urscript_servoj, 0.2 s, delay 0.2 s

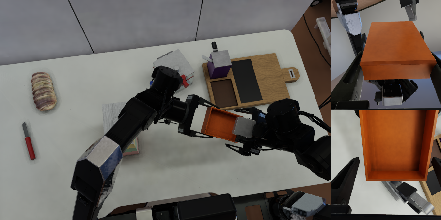R joints 29 78 -67 36 14 -36, 239 -153 196, 45 52 -73, 88 -41 25, 96. L joints -42 125 -113 33 -58 -122, 263 -92 207, -31 -89 -34, 88 -41 26, 76. Camera 71 65 922, 32 -5 -95, -15 -99 0
servoj([0.5086, 1.3651, -1.1690, 0.6238, 0.2460, -0.6307]) # right
rq_move(2) # right
servoj([-0.7369, 2.1765, -1.9765, 0.5773, -1.0118, -2.1329]) # left
rq_move(55) # left

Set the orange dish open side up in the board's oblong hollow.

servoj([0.5096, 1.3765, -1.1717, 0.6285, 0.2422, -0.6324]) # right
rq_move(93) # right
servoj([-0.7367, 2.1776, -1.9807, 0.5823, -1.0121, -2.1295]) # left
rq_move(93) # left
